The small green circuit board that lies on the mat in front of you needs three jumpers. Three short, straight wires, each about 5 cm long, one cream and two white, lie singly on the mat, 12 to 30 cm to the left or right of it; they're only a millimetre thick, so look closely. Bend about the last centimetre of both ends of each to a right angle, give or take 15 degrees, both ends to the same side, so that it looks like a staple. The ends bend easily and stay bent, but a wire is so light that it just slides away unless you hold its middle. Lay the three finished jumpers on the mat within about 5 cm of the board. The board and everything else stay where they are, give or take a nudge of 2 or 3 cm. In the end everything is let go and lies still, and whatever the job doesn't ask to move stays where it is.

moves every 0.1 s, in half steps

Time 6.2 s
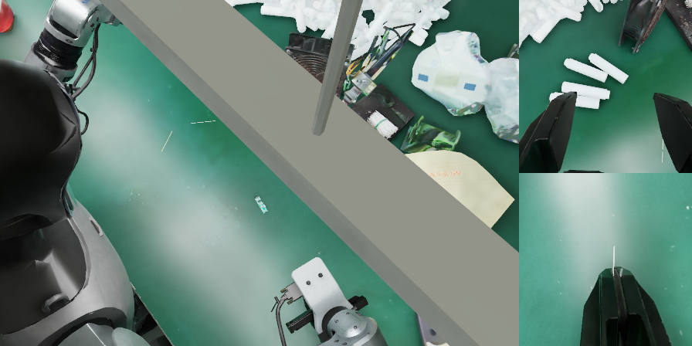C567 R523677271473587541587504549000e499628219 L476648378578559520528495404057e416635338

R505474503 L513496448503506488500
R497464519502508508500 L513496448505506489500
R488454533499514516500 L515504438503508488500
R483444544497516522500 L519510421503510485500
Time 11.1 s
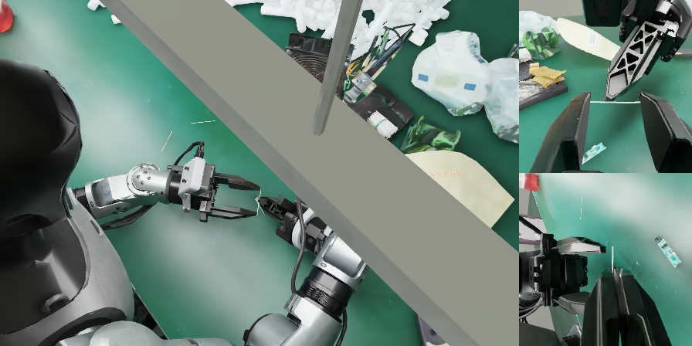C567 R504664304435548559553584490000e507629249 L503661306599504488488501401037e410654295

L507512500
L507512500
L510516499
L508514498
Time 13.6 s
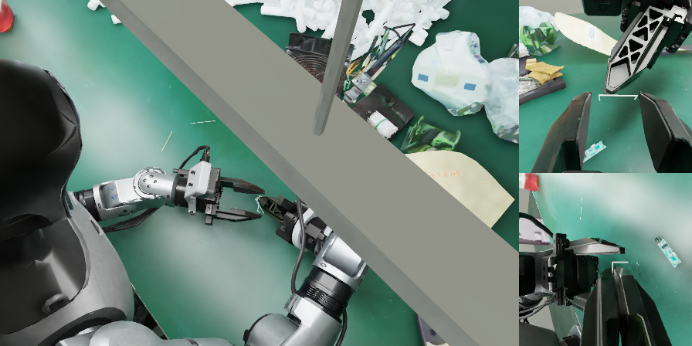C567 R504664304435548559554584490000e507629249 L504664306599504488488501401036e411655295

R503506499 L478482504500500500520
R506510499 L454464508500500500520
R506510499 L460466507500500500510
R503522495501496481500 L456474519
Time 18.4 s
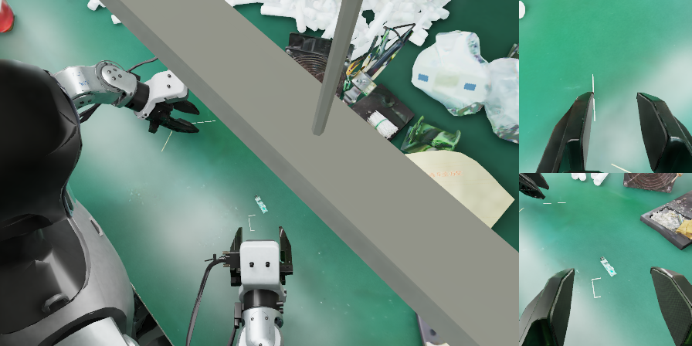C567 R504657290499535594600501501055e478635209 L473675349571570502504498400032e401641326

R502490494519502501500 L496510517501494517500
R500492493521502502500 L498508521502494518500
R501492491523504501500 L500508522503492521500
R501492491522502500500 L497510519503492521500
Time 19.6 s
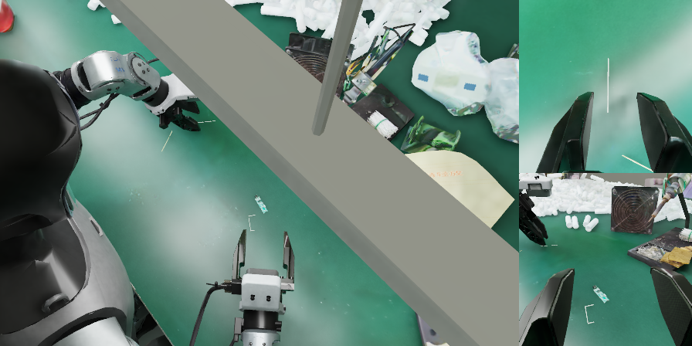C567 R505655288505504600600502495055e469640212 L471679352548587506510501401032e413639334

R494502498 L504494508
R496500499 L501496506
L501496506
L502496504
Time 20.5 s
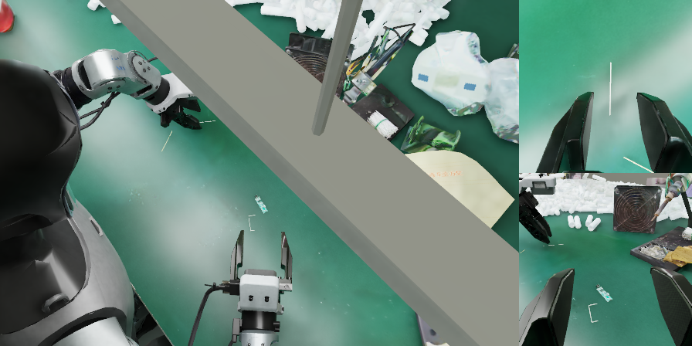C567 R505656288504504600600502496055e469640211 L472679353549587507511501401028e413639334

L508512503500500500483
L509516504500500500491
L511516502
L506516502
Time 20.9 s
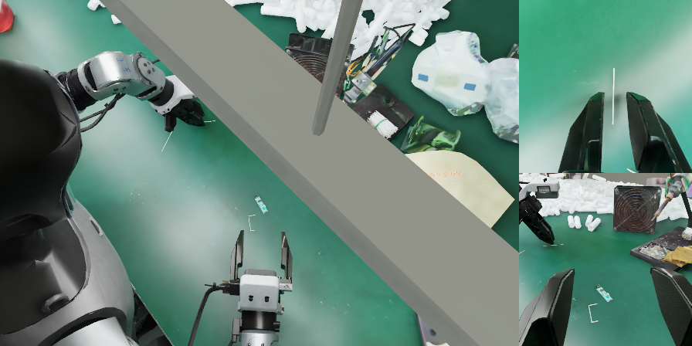C567 R505656288504504600600502496055e469640211 L474681354549587507511501401016e414639334

L503518499
L500516500
L498510499
L498506499
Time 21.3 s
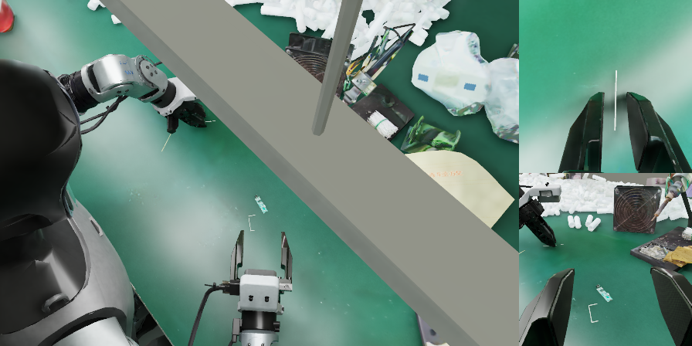C567 R505656288504504600600502496055e469640211 L474683354549587507511502401016e414640334

L499504497
L499504497
L498504496
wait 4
L498504499
L498508499
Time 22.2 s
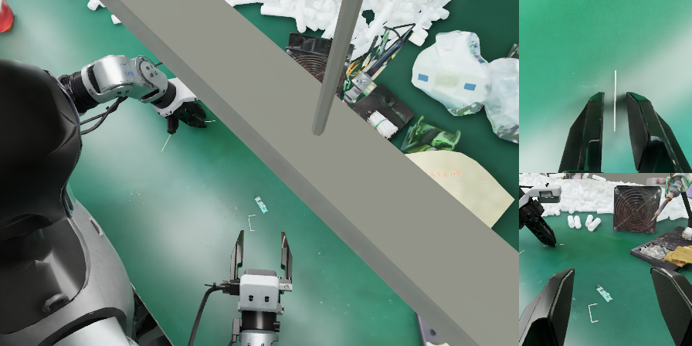C567 R505656288504504600600503496055e469640211 L474683354549587507511502401016e414640334

L498508499500500500483
L498508499499500502483
L494506501501498503495
L492508502
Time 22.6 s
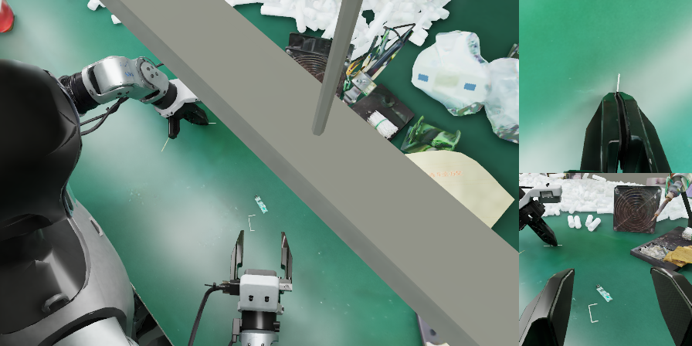C567 R505656288504504600600503496055e469640212 L475683353551586506510502400000e414640333

L492506502
L492506502
R492502516 L492492502
R482506531 L493474503
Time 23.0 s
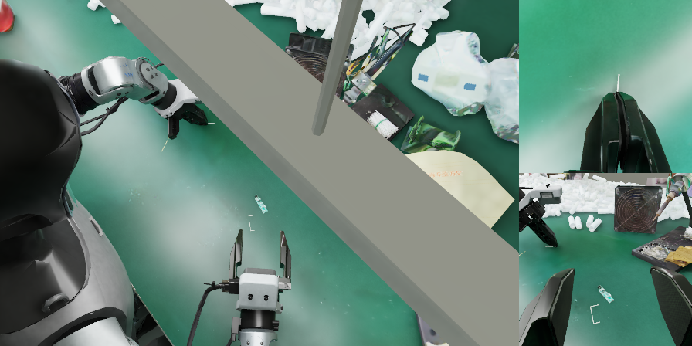C567 R504656289504504600600504496055e468641212 L474683353549587507510502401000e415640334

R478506536 L505456482487500501500
R479508532 L525442462478504497500
R483506529 L530444448471504497500
R483504529 L530456436467504499500
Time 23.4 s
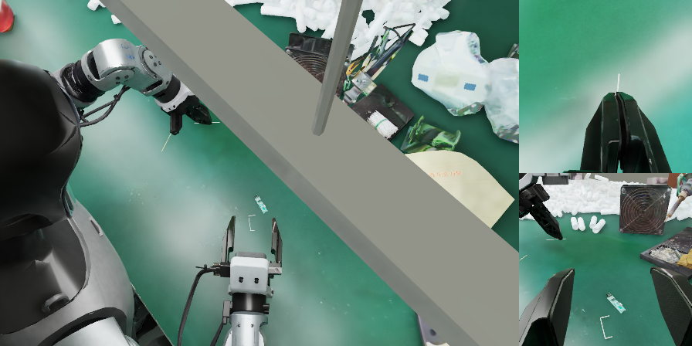C567 R501657294504504600600504496055e468643215 L478674348550587498510492401000e420638337

R484504531 L530466426461506501500
R484504528 L532472427464506500500
R486504529 L533476426462506499500
R486504529 L537478423460506499500
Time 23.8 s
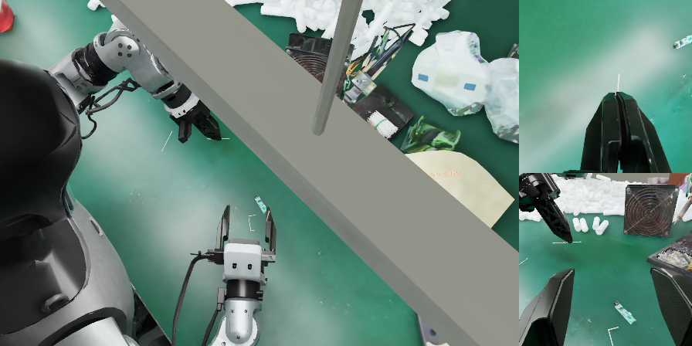C567 R499657299504504600600504496055e468645217 L484670336549585479507472404000e425634339

R489504524 L531480439466506497500
R489504524 L529482442465506498500
R491504525 L532482442463506497500e521488504
R491504521 L528482451469506496500e513484509
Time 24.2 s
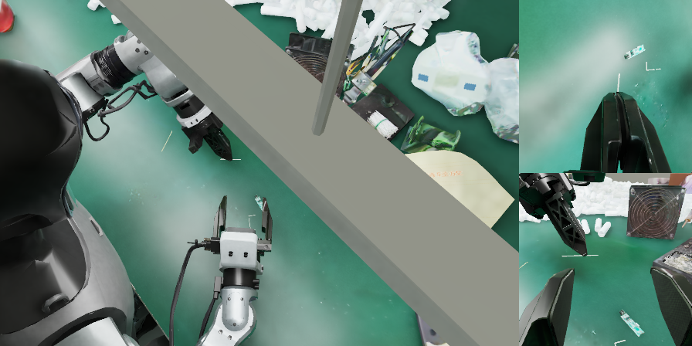C567 R498658302504504600600504496055e468646220 L489669325548579461504454412000e430634339

R492504519 L524484461471504497500
R493502517 L524484461469504496500
R495502518 L524484463469504496500
R496502514 L517488478481502497500e507486507
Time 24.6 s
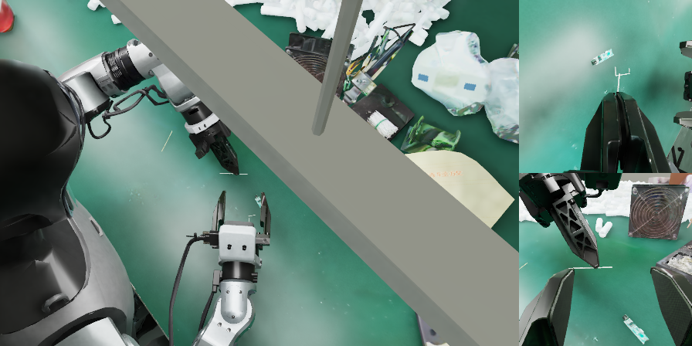C567 R497658305504504600600504496055e468647221 L491668318547571447502439421000e432633339

R494502513 L517490485483502496500e506482509
R495500511 L517486482481502497500
R497500512 L516486479478502497500
R497500512 L514488486481502497500
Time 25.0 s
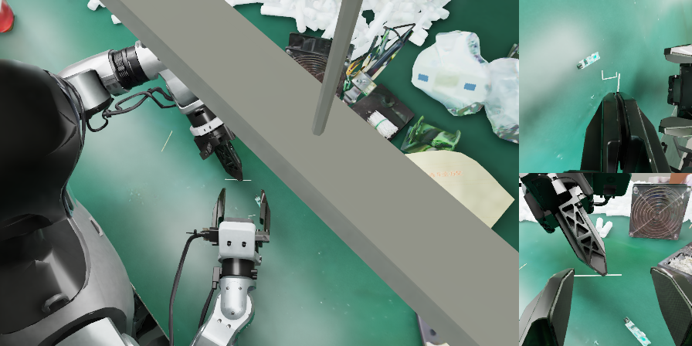C567 R497658306504504600600504496055e469647222 L493668314546565439501431428000e434632339

R495500511 L515488488483502496500
R495500511 L515488488479502496500
R495498511 L515488488470504494500
R496498509 L514490493472502496500e516482506
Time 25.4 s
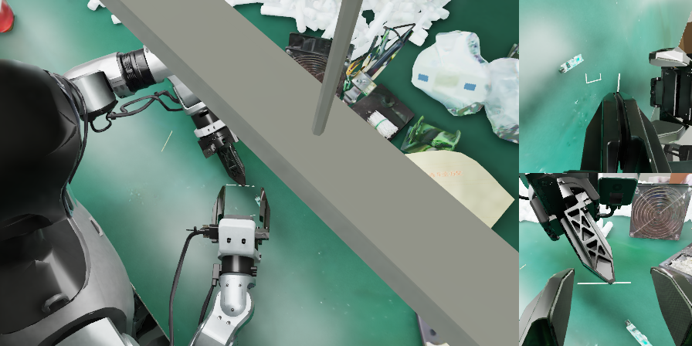C567 R497658307504505600600504496055e469648223 L494667311545555429499421438000e435631339

R497498508 L510492499485500497500e510484507
R497498508 L507492500494500498500
R496498507 L508486498495500497500
R496498507 L509486501
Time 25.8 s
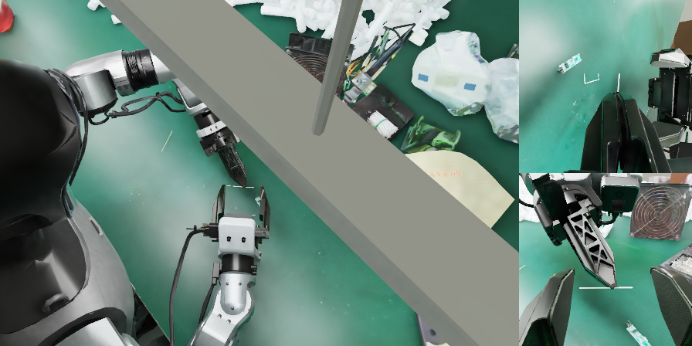C567 R497658307504505600600503496055e469648224 L494668311544552427499419441000e436630340

R497498505 L509486501
L507488500
L504492501
L503494499
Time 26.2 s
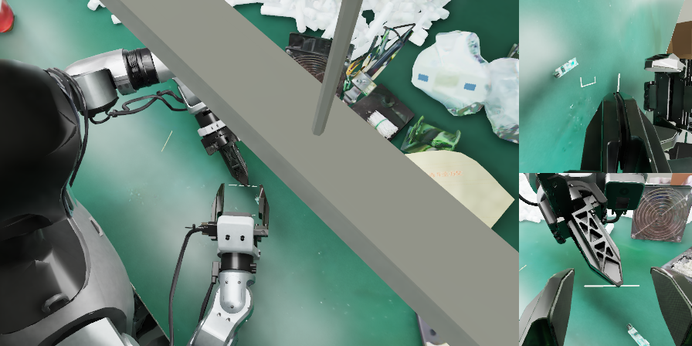C567 R496658308503504600600503497055e469648224 L495666311545551427498419442000e437630340

hold
hold
hold
hold
hold
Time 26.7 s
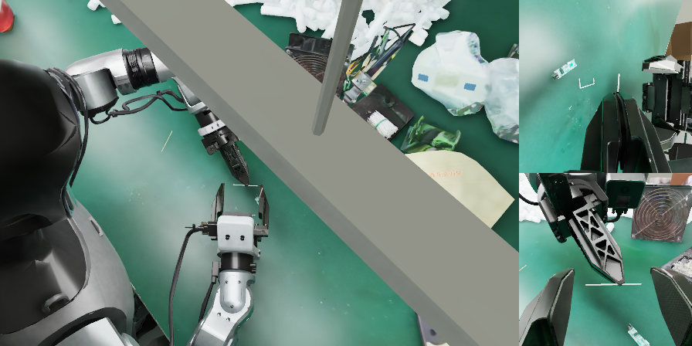C567 R496658308503504600600503497055e469648224 L496666311545551427498418442000e437630340

R501508506500500500482
R501516510500500500482
R500514507500500500490
R500514507
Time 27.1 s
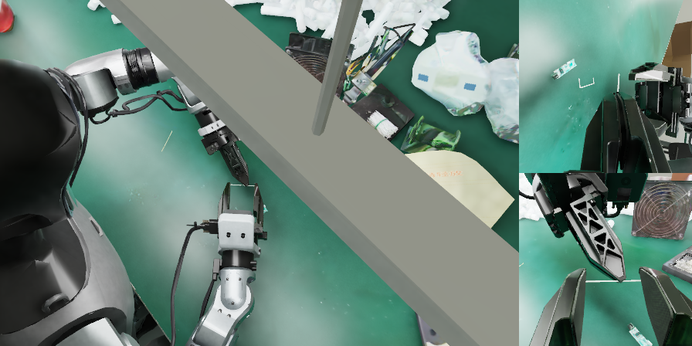C567 R497660309503505600600503497038e469649226 L496666311545551427498418442000e437630340

R500512507
R500510507
R499510504
R500510507
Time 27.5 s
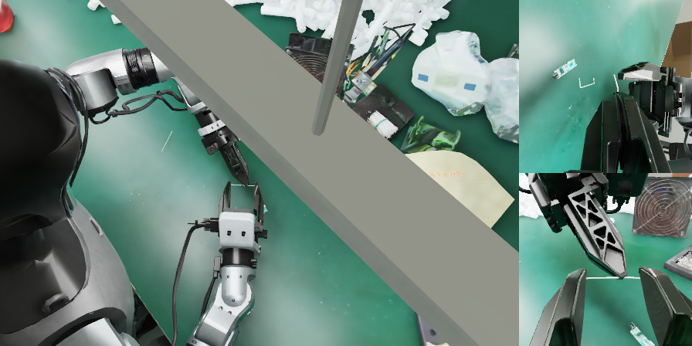C567 R497662310503504600600503497038e470649227 L495666311545551427498419442000e437630340

R500512507
R500512507
R499508504
hold
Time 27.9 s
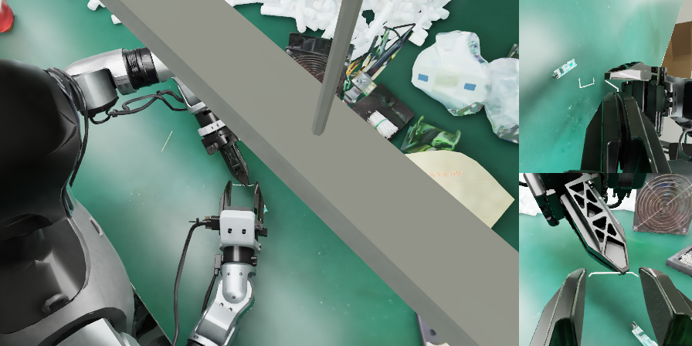C567 R497664311503505600600503496038e470650228 L495666311545551427498418442000e437630340

hold
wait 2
R497498501
R496498499
R497500501500500500489
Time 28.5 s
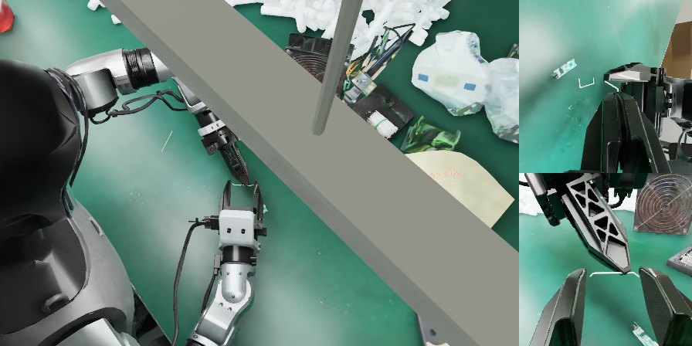C567 R496664312503505600600502497035e470650228 L496666311545551427498418442000e437630340

R498498499500500500489
R498500499500500500494
hold
hold
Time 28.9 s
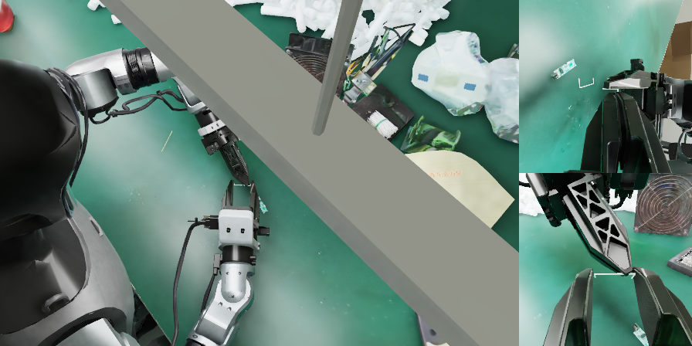C567 R496664312503505600600502497028e470650228 L495666311545551427498418442000e437630340

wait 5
R500500500500500500509
R500500500500500500509
R500500500500500500506
hold
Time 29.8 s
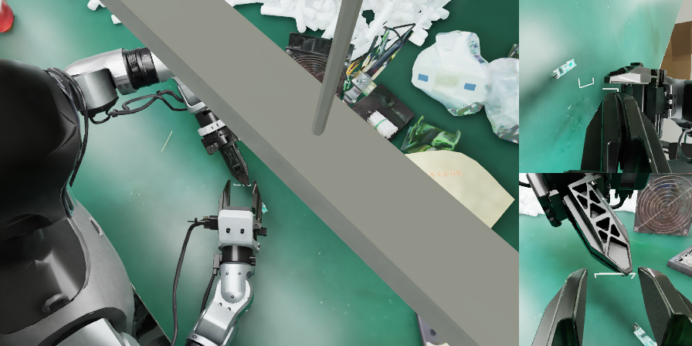C567 R496664312503505600600502497036e470650228 L495666311545551427498418442000e437630340

hold
hold
hold
R499482476500500500519 L499506504
R498464453500500500519 L500510507
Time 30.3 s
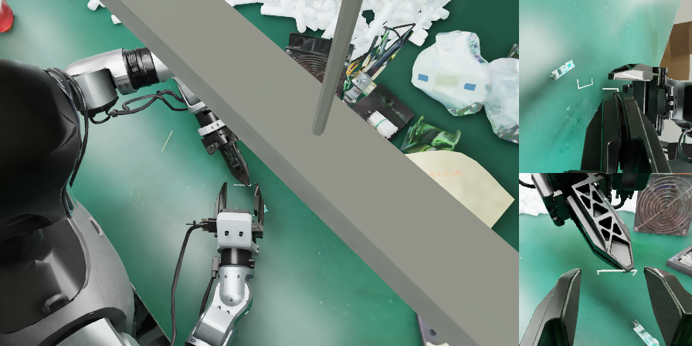C567 R496663309503505600600502497050e469649226 L496666311545550426498418443000e437630340

R499466461500502500510 L500512507
R510472456 L499522502517504497500
R520486441 L496532495531508494500
R519488450 L497526493528508494500
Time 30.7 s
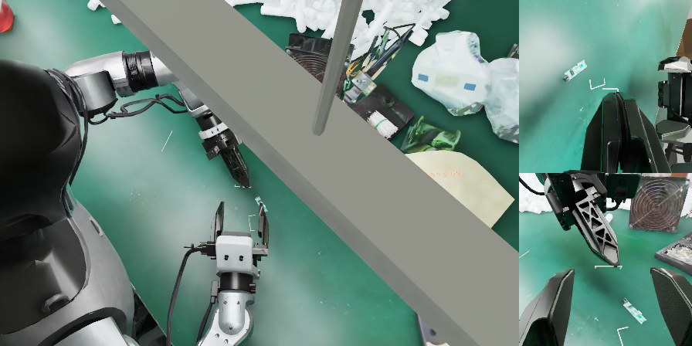C567 R497660300504506600600501496055e467645218 L496669311545556430494424435000e436630340

R522484452 L496526492531510494500
R527486446 L497530491538510494500
R529488438 L496536485544512491500
R528488444 L497532486544512491500
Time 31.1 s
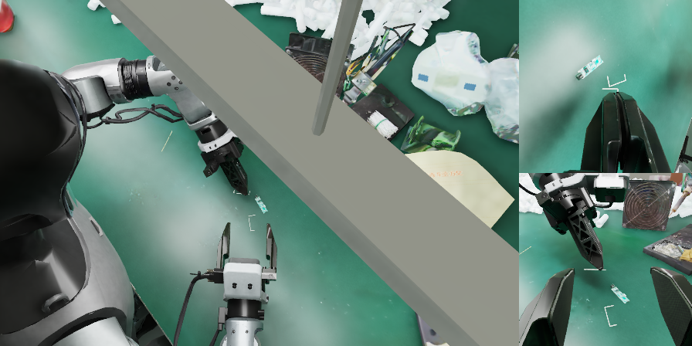C567 R500658291503505600600502497055e467641213 L495674310544569442487441421000e435632339

R523492462 L499520487529510493500
R522494467 L499522487528510494500
R521496468 L498526489532510495500
R519496472 L498522489528510494500
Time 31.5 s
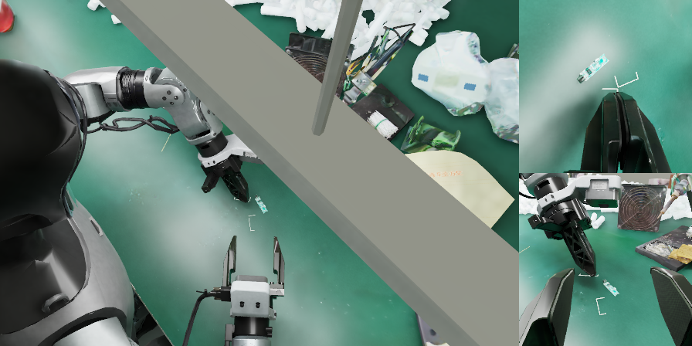C567 R502657286503504600600501497055e467639210 L495677309544576451481455413000e435634338

R518498476 L497520491531510494500
R516498479 L498522492531510494500
R514500483 L497518491528510494500
R511500488 L496520495529508496500
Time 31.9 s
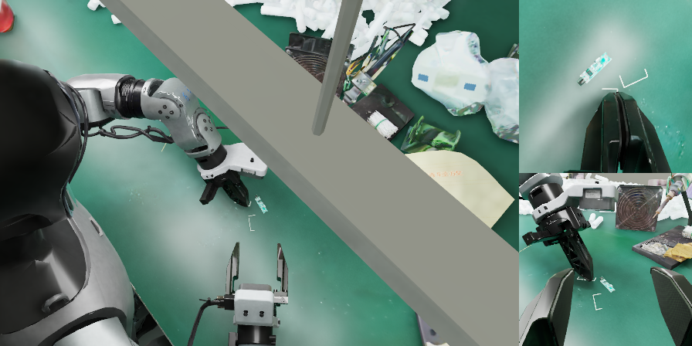C567 R503656283503504600600501497055e467638209 L495680309545582464475473407000e435635337

R511502491 L496520495532510495500
R510502492 L497518493529510496500
R510502492 L496516495535510494500
R509502494 L498514496539512492500
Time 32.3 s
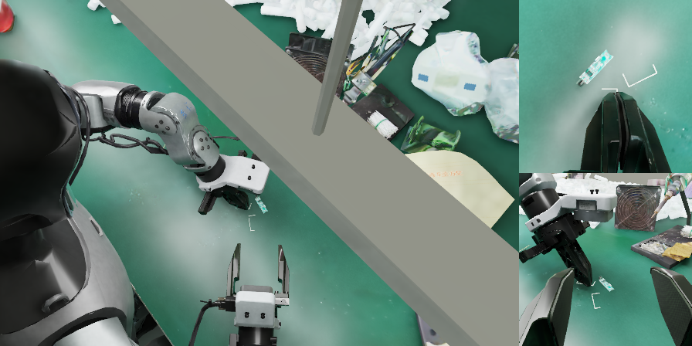C567 R504656283503504600600501496055e467638209 L495682308546586478469492405000e437636335

R506502494 L496512495528510494514
R504502498 L496508499516506498514
R501500498 L498506499506502499510
L498504496
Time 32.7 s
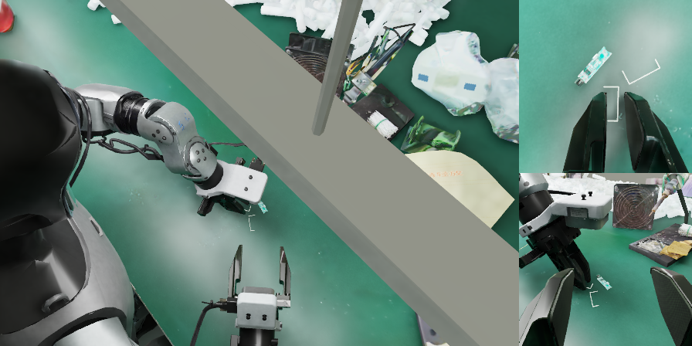C567 R504656282504504600600502496055e467638209 L495682309547587484466501406013e437637334

L499504497
L499504497
hold
hold
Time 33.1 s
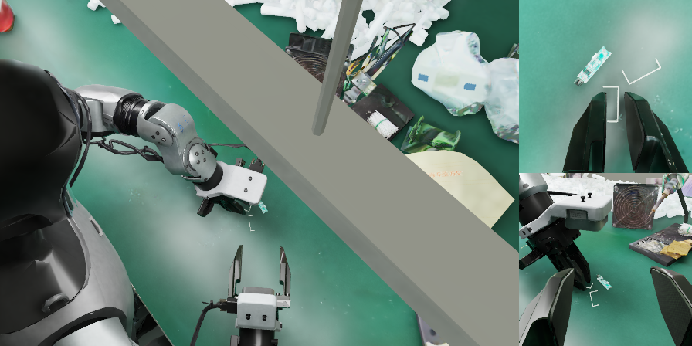C567 R504656282504504600600502496055e467638209 L495683309547587485466502406013e437637334

hold
hold
hold
L501484498
L499468497
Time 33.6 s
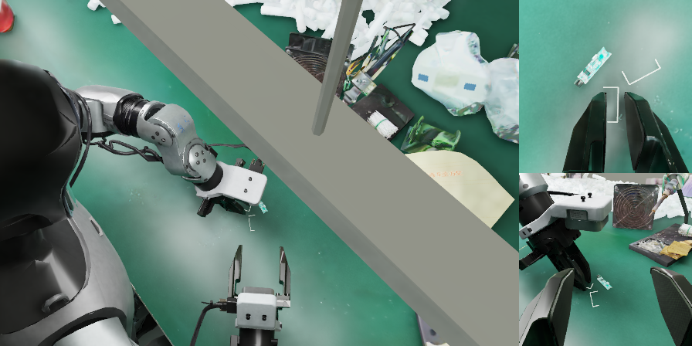C567 R504656282504504600600502496055e467638209 L495682309548587485466503406013e437636335

L479454517503516502518
L458450534507532504518
L442464551510542507510e458416559
L441478549510546507500e446416548
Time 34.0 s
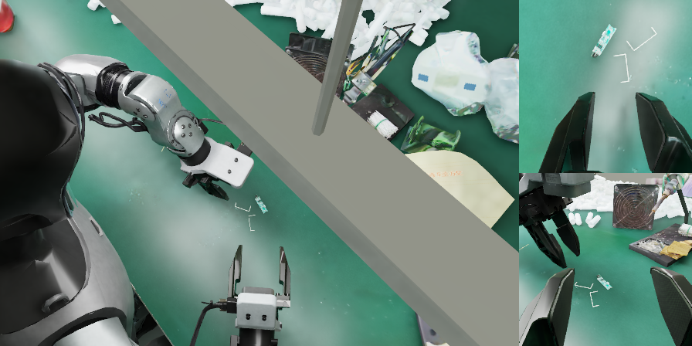C567 R504656282504504600600502496055e467638209 L488674316542589481449506414030e433627342

L461492527507532504500
L464498522505534503500
L458498534508538503500
L451498556513542502500
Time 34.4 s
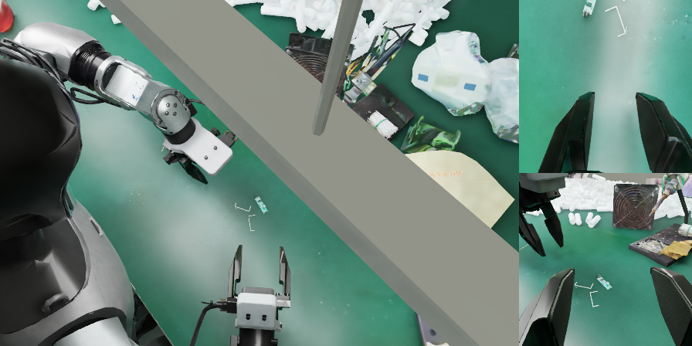C567 R504656282504504600600502496055e467638209 L480673322534591476432507427030e425618346

L450500546512546503500
L454504544512548503500
L455506547514548504500
L456506548515548503500
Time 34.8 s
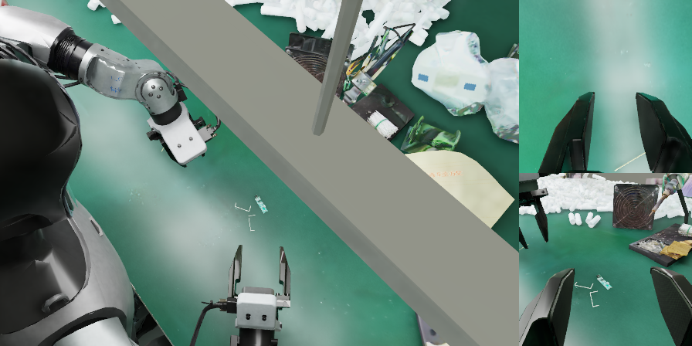C567 R504656282504504600600502496055e467638209 L471674328525593473414509451030e417612346

L457506546514546504500
L458508544514546504500
L460510543514544504500
L463512541514544504500
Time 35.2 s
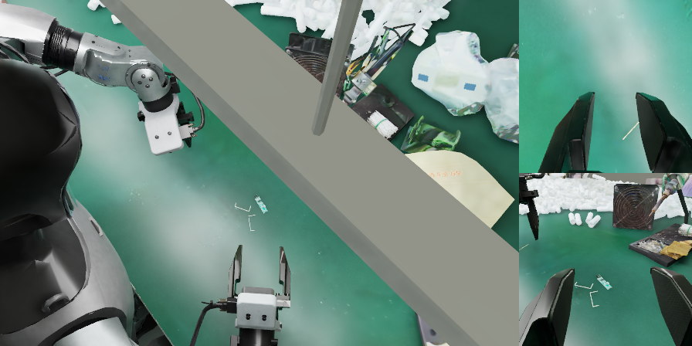C567 R504656282504504600600502496055e467638209 L465675334515595474403510478030e414609345

L466510537514542504500
L477508528511528505500
L479506524509524504500
L482508524509524504500
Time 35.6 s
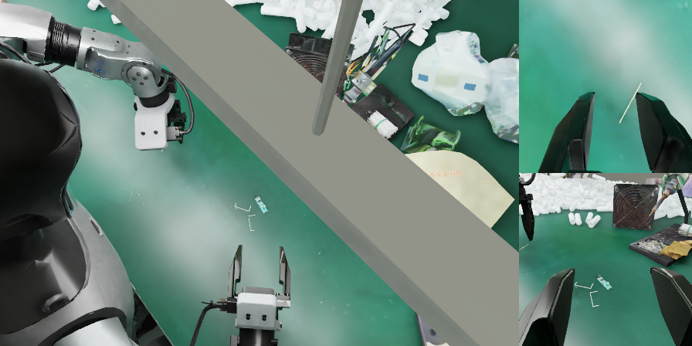C567 R504656282504504600600502496055e467638209 L461677337509597477400508497030e413609345

L484506521509526504500
L489504517506516502500
L490504515506518502500
L490506515508524503500
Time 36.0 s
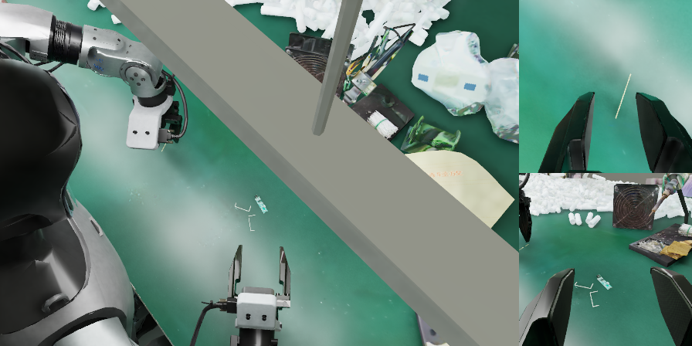C567 R504656282504504600600502496055e467638209 L458678339504598480401507515030e414610345

L489508517509526504500
L492508516512530503500
L494508513514536504500
L497504512509526504500
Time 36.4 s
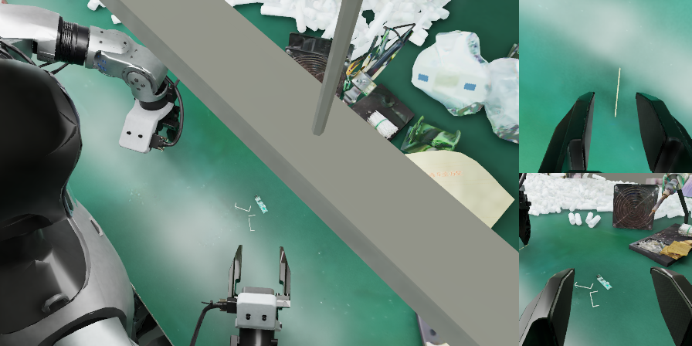C567 R504656282504504600600502496055e467638209 L457680339498599485406503535030e415611346

L498500511506510502500
L498498511
L499498509
L499498509
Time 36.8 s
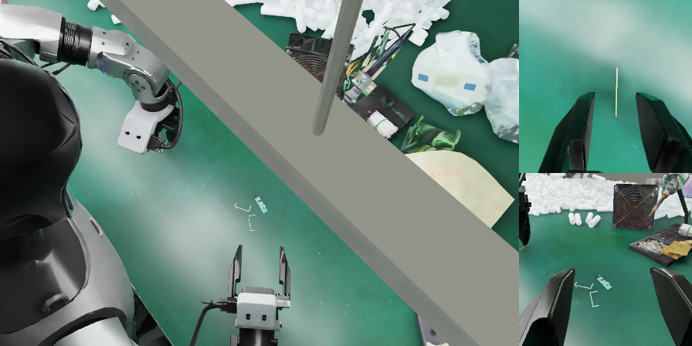C567 R504656282504504600600502496055e467638209 L457680340497599487408502538030e416611346

L499498509
L500498507
L499498504
hold
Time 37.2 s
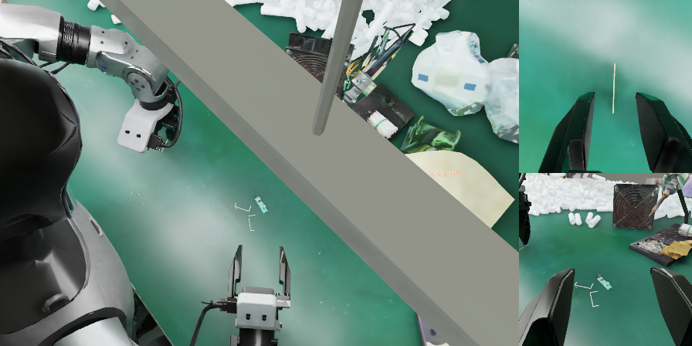C567 R504656282504504600600502496055e467638209 L457680341497599488407502537030e416611346

hold
hold
hold
L500506500498500499485
L499512497498498499485
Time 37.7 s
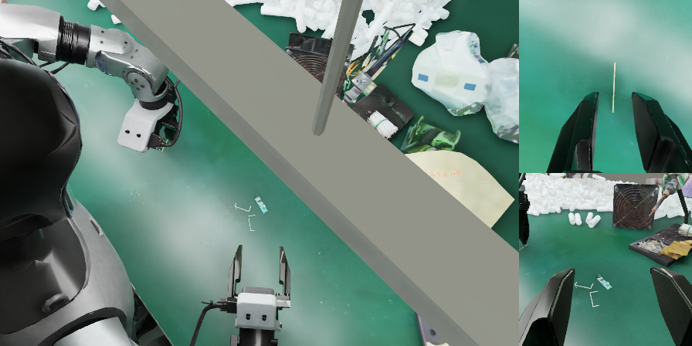C567 R504656282504504600600502496055e467638209 L457680341498599487407502536021e416611346

L498518496499498502491
L499516494
L498516496
L498518496
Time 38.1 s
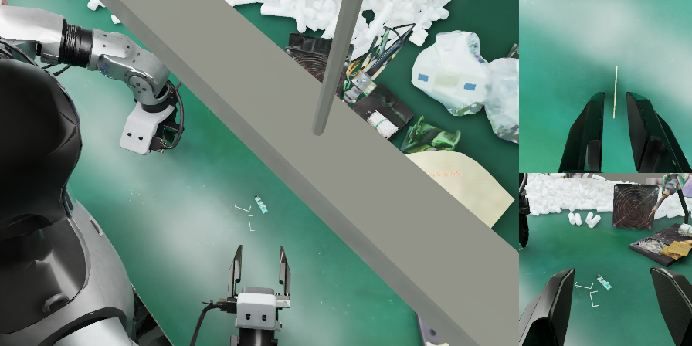C567 R504656282504504600600502496055e467638209 L457682341497599487407502536016e416612346

L498516496
L498510496
L497506498
L498506496
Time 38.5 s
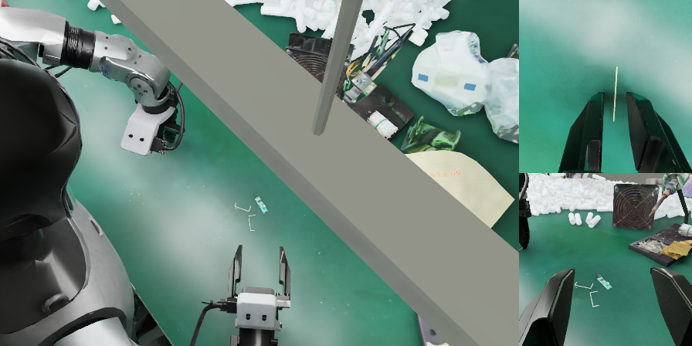C567 R504656282504504600600502496055e467638209 L457683341497599488406502535016e417612346

L498506496
L496504495
L496504495
L496504495
L498504496
L496504495497502501484
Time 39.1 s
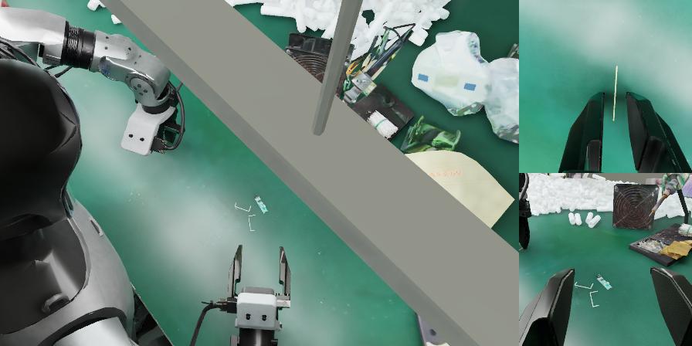C567 R504656282504504600600502496055e467638209 L457683341497599488407502535010e417612346

L496504495497502501484
L498504496498500499495
L501504496
L501504496
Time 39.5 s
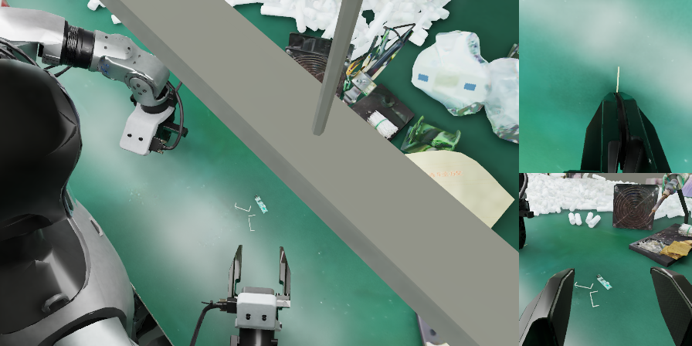C567 R504656282504504600600502496055e467638209 L456683341497599488407502536000e416612346

L501504496
R494500508 L501488496
R488502518 L501472496
R483502525 L513456484494486508500
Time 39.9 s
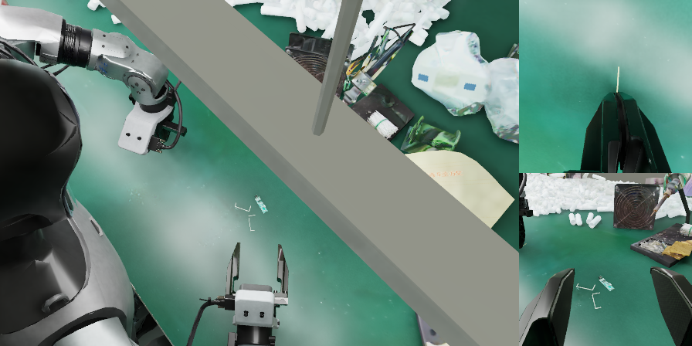C567 R503657284505504600600503495055e467638209 L456681341496599488406501535000e417612346

R481504528 L527448474488472514500
R483502529 L539454463485462519500
R481502528 L541462460483458522500
R482502527 L545468458483458522500
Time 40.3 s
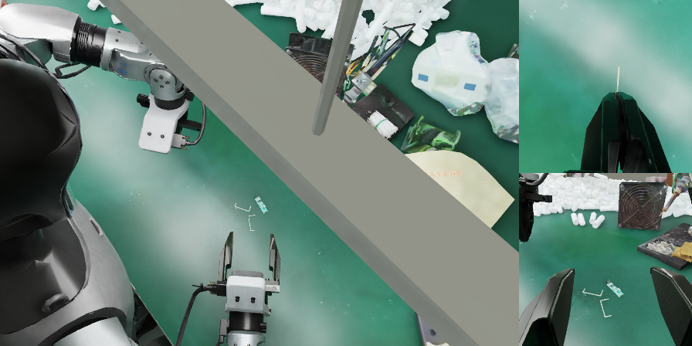C567 R500657288505505600600503495055e466640211 L462674335488597479402492517000e422612346

R482500527 L543470461484456521500
R484500528 L542474463486456522500
R485500526 L542476466486456522500
R485500526 L542478466486456522500e555488493
